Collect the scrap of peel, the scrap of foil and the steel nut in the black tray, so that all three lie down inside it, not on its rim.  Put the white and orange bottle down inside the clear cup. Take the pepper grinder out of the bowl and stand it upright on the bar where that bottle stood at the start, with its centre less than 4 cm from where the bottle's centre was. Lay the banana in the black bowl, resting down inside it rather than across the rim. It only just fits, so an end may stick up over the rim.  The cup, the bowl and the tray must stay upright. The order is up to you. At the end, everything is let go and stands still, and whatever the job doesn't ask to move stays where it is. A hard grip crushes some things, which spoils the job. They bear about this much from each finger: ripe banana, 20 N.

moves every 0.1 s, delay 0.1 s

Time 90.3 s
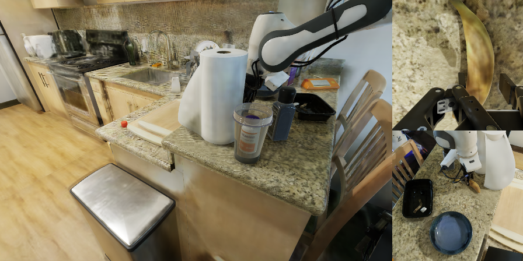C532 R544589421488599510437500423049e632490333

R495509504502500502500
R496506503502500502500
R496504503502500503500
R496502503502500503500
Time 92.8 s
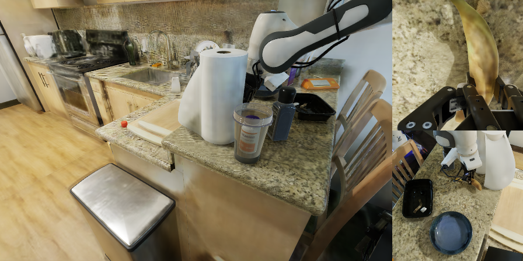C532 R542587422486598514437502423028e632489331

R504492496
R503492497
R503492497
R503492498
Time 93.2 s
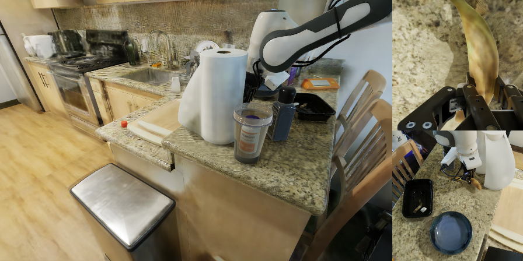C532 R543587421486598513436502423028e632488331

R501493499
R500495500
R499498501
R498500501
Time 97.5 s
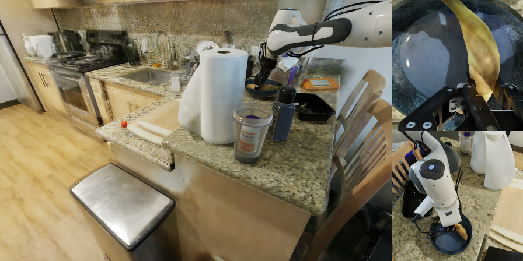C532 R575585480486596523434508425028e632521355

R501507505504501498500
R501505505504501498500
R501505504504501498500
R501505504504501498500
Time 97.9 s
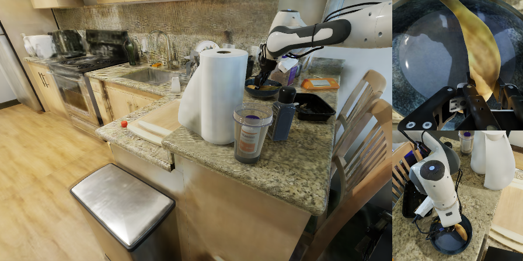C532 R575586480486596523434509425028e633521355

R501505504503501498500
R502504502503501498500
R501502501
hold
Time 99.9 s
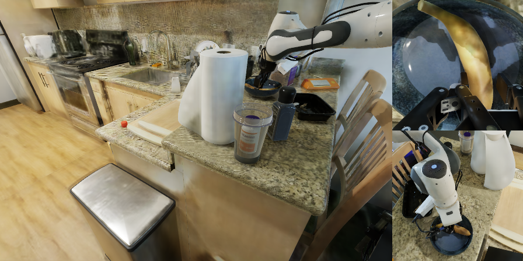C532 R575586481489596526433513426043e633519355

R498502501
R498503501
R498503501
R500491498
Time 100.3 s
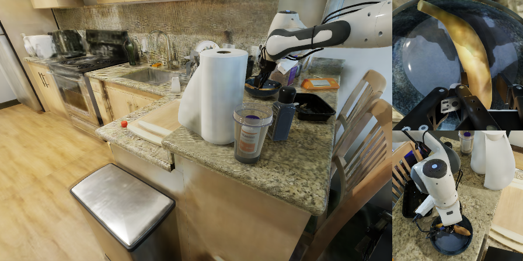C532 R575586481489596526434512426043e632519354

R502479495
R506459485
R511443474
R515440465
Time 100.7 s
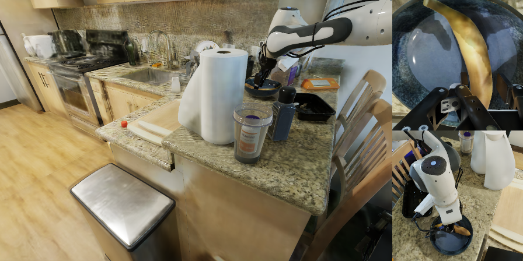C532 R575581481489596527433513427043e633517353

R520444458
R520460458
R519474460
R515488466
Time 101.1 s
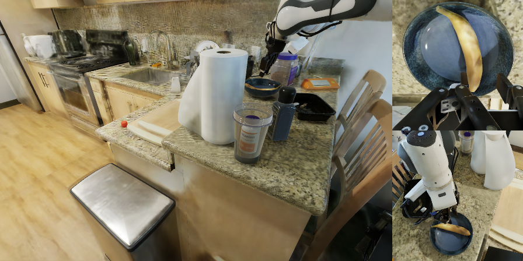C532 R578564475488595528433513427043e636505348

R513495472
R509499479
R507501484
R505501487
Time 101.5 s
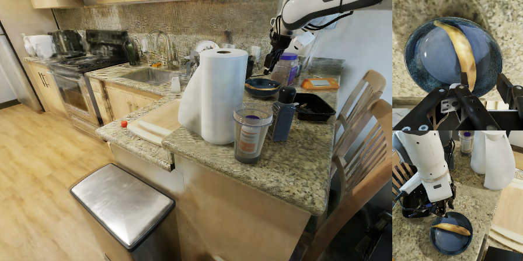C532 R580561470489596526433513427043e639499344

R504501489
R504500490
R504499491
R503500492
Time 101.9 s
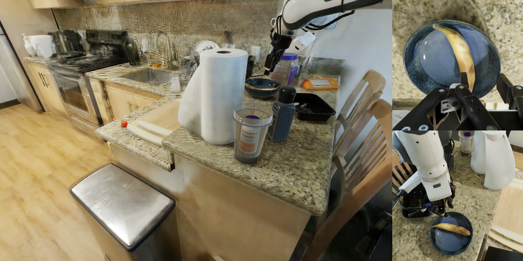C532 R581561469489596526433512427043e639498343

R502505492
R500509493
R499510495
R499508498
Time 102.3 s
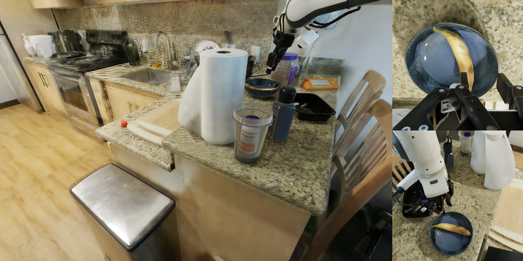C532 R582560467488596526433512427043e640495341

R499504500
R500500502
R500498502
R500498502
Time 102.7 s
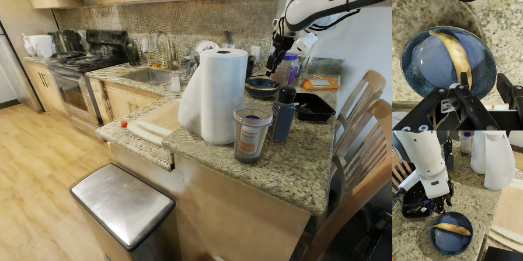C532 R582562466489596526433512426043e640495341

R499498502
R499498502
R499499502
R499499502
R499499502
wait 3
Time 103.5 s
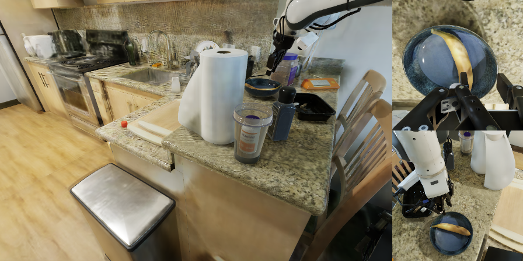C532 R582561467488596526433512426043e640495341

R499502500
R499502500
R499502500
R499502500
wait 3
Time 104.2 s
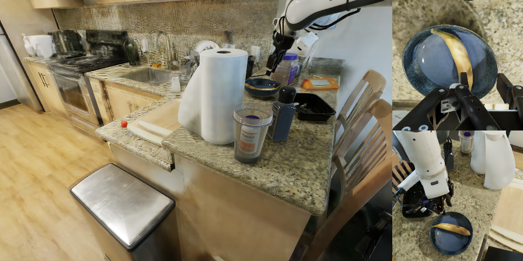C532 R582561467488596526434512426043e640495341

hold
hold
hold
hold
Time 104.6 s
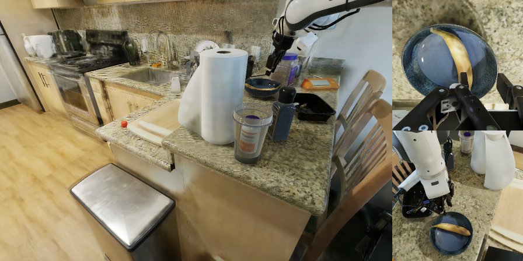C532 R581561467488596526434512426043e640496341

hold
hold
hold
hold
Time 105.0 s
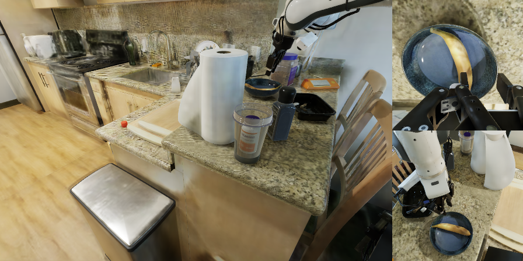C532 R581561467488596526434512426043e640496341

done
